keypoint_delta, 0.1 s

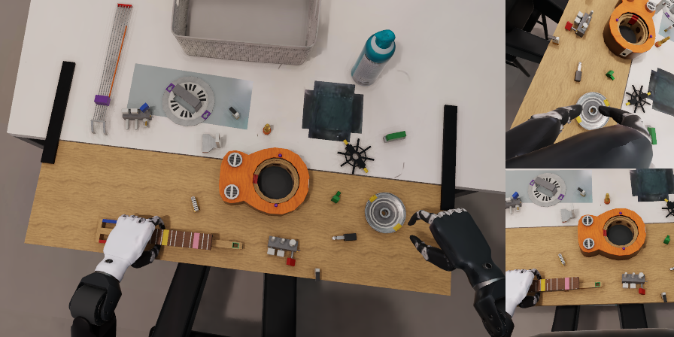R 310 864 55, -52 85 14, -18 -26 95, 19, tips -16 97 167, -16 142 177, -33 104 137, -39 104 115, -53 104 115. L -205 1005 49, 60 80 -7, 27 -12 96, 33, tips 42 105 148, 42 164 146, 50 116 106, 63 116 91, 86 113 82. Camera 1038, 0 98 20, 100 0 0

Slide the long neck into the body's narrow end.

R500500500501501496499498505t500501500i500500500 L500496500491504470509496532i500500500l500500500
